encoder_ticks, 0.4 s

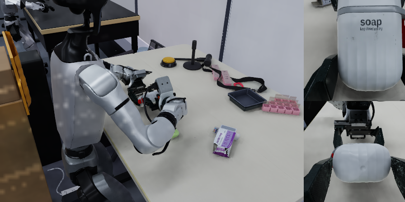R joints -30 -41 31 -5 33 13 54, 245 6 85, 1 96 -27, 100 -1 -1, 68. L joints -32 49 -45 21 -41 -20 -65, 245 56 39, -2 -96 -28, -100 1 2, 67. Camera -193 -736 612, 43 73 -53, 86 -50 0
1702,1587,2406,1990,2421,2190,2665,68,1680,2603,1535,2291,1577,1825,1312,67

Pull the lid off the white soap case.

1709,1526,2363,1959,2471,2205,2700,27,1679,2603,1534,2289,1577,1824,1315,27
